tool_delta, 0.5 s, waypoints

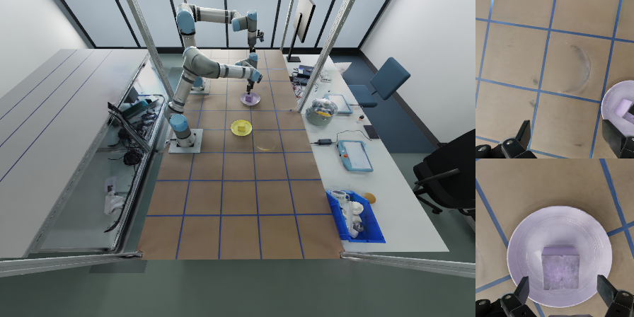R 123 909 1283, 0 100 0, -38 0 -93, 87. L 134 711 1508, 8 99 12, 19 10 -98, 87. Camera 1009, 0 86 51, 100 0 0

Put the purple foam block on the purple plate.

R500500432501500500501 L500500500500500500500
